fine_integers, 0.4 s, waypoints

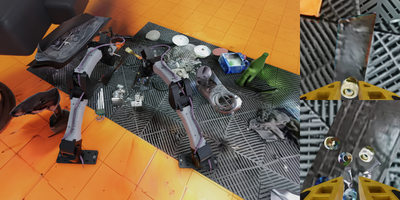R 540 -11 48, 43 24 -87, 29 -95 -12, 16. L 602 227 84, 48 0 -88, -26 -96 -14, 18. Camera -173 -49 848, 54 0 -84, 3 -100 2
54041,-1127,4795,-28407,-3777,-6987,1580,60215,22747,8374,-29448,4436,-7509,1800

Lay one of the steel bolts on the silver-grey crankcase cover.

53792,-781,4272,-28423,-3817,-6773,1534,60161,22761,7982,-29497,4503,-7341,1056
